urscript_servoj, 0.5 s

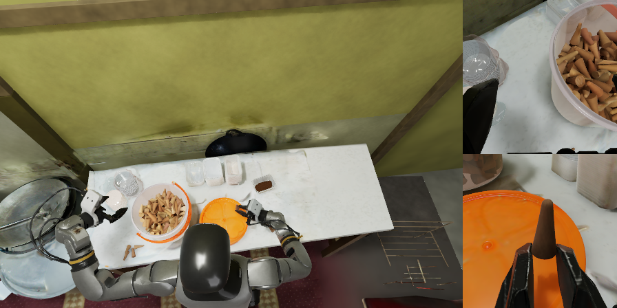R joints -16 -44 33 14 34 -13 44, 277 -82 60, 39 85 -36, 90 -43 -1, 16. L joints 20 82 62 5 -32 53 -83, 230 341 267, 68 -42 -59, -49 -87 5, 82. Camera -88 -49 1114, 52 -1 -86, -1 -100 0
servoj([-0.2739, -0.7696, 0.5805, 0.2482, 0.5925, -0.2275, 0.7735]) # right
rq_move(205) # right
servoj([0.3441, 1.4271, 1.0804, 0.0808, -0.5513, 0.9270, -1.4534]) # left
rq_move(0) # left

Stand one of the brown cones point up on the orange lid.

servoj([-0.2937, -0.7473, 0.5906, 0.2930, 0.5875, -0.2452, 0.7870]) # right
rq_move(214) # right
